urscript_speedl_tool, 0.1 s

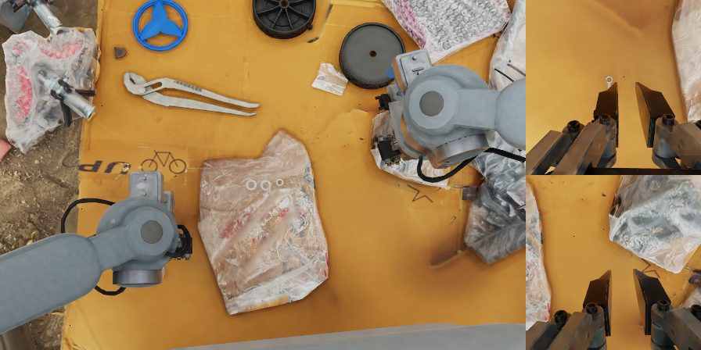R 203 1060 211, 0 100 0, 97 0 26, 19. L -148 1147 78, 0 100 0, 100 0 4, 15. Camera 1193, 0 99 17, 100 0 0

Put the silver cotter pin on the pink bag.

speedl(in_tool([0.000, 0.000, 0.000, 0.00, 0.00, 0.00]), a=5) # right
rq_move(206) # right
speedl(in_tool([-0.036, -0.032, 0.039, 0.02, 0.01, 0.06]), a=5) # left
rq_move(217) # left
